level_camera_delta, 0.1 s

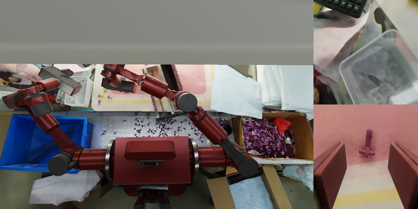R -186 850 336, 2 99 17, 99 0 -15, 36. L -440 757 374, 1 81 58, 81 34 -49, 92. Base. Camera 1036, 0 96 28, 100 0 0

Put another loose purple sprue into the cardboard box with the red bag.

R500507502500500500499 L500500500500500500499 B500500500
